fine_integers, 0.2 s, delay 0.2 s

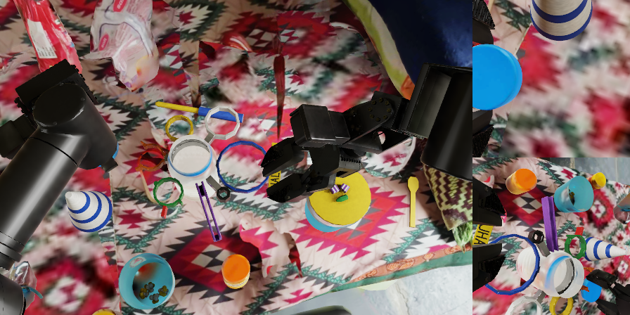R 356 -102 171, 3 64 -77, 100 -4 0, 23. L 541 207 45, -1 0 -100, 91 40 -1, 77. Camera 158 6 865, 34 -8 -94, -23 -97 0
35626,-10185,17065,-18642,-17832,-6723,2252,54059,20712,4522,-17130,-26287,111,7698

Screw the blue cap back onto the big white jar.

35634,-10168,17071,-18648,-17817,-6723,2154,53899,20279,7283,-17406,-26188,18,3624
